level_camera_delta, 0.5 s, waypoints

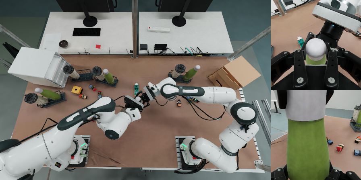R 12 919 172, -81 39 -45, -48 1 88, 70. L 24 793 180, 38 67 64, 86 0 -51, 42. Camera 1168, 1 95 30, 100 -1 0

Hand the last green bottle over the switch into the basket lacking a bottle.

R495497495500499501465 L500503503499500500460
